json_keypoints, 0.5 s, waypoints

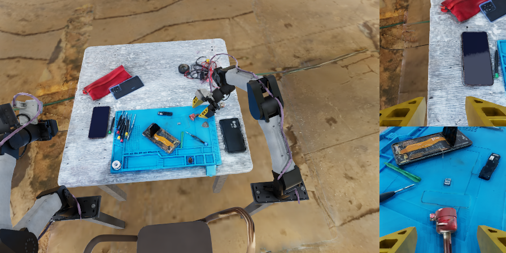R 378 -117 47, -36 80 -47, 91 40 -1, 54. L 254 435 215, 69 0 -72, 0 -100 0, 35. Camera -168 -43 896, 48 -3 -88, -8 -100 -1
{"right": {"points": [421.0, -213.5, 103.6, 344.2, -131.8, 47.3, 411.5, -102.0, 46.8]}, "left": {"points": [171.3, 435.3, 301.7, 254.0, 407.7, 214.7, 254.0, 462.7, 214.7]}}

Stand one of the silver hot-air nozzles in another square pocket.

{"right": {"points": [420.4, -202.9, 80.0, 343.0, -121.7, 23.7, 410.3, -91.8, 22.4]}, "left": {"points": [171.1, 434.7, 301.7, 253.7, 407.1, 214.6, 253.9, 462.4, 214.7]}}
